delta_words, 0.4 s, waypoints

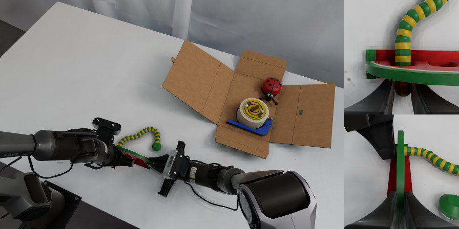R -61 712 239, -88 35 32, 34 -1 94, 8. L -176 713 257, 10 97 23, 94 -1 -33, 18. Camera 732, 0 87 49, 100 0 0

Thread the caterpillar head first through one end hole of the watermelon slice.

R right 0 tipaway 0 close 8 L left 8 up 1 near 19 tipaway 0 close 13
